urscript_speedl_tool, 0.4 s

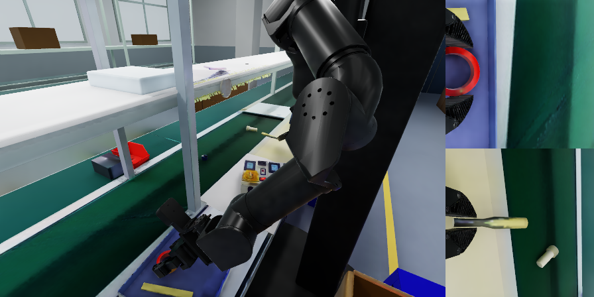R 341 529 1155, -52 64 56, 69 -7 72, 13. L -166 573 406, -60 74 30, 45 0 89, 63. Camera 595, 0 46 89, 100 0 0

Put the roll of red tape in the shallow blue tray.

speedl(in_tool([-0.101, 0.016, 0.031, -0.02, -0.07, 0.22]), a=5) # right
rq_move(255) # right
speedl(in_tool([0.000, 0.000, 0.000, 0.00, 0.00, 0.00]), a=5) # left
rq_move(201) # left
